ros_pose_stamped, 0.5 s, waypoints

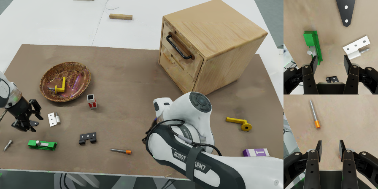R 301 -9 124, 7 41 -91, 91 -39 -11, 34. L 356 487 84, -14 -21 -97, 98 -14 -11, 60. Camera -2 -3 862, 57 3 -82, 5 -100 0
right_pose: {position: {x: 0.3013, y: -0.0086, z: 0.1242}, orientation: {x: -0.822, y: -0.529, z: -0.141, w: 0.156}}
right_gripper: {position: 0.0341}
left_pose: {position: {x: 0.3560, y: 0.4869, z: 0.0836}, orientation: {x: 0.744, y: 0.657, z: -0.120, w: 0.033}}
left_gripper: {position: 0.0604}

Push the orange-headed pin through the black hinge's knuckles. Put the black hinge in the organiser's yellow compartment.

right_pose: {position: {x: 0.2724, y: 0.0359, z: 0.0693}, orientation: {x: -0.759, y: -0.602, z: -0.186, w: 0.163}}
left_pose: {position: {x: 0.3883, y: 0.5857, z: 0.0668}, orientation: {x: 0.708, y: 0.706, z: -0.025, w: 0.005}}
left_gripper: {position: 0.0605}
